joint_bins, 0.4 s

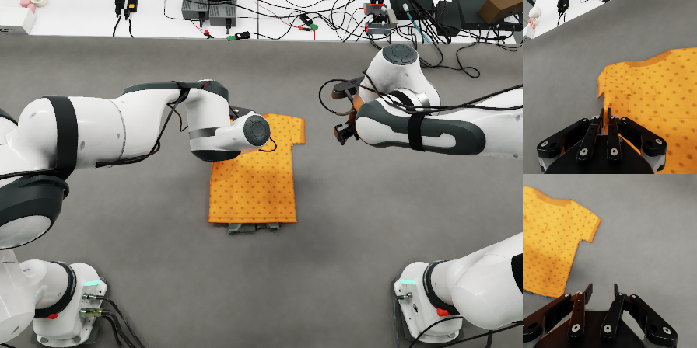R joints 30 -3 -3 -138 -1 135 9, 419 -293 188, 0 0 -100, 35 -94 0, 49. L joints -53 24 0 -113 37 126 -79, 428 113 120, 36 33 -87, 6 -94 -34, 11. Camera -49 4 1023, 39 -3 -92, -1 -100 3

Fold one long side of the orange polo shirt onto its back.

128 128 128 128 128 128 128 141 111 176 129 205 127 67 141 0
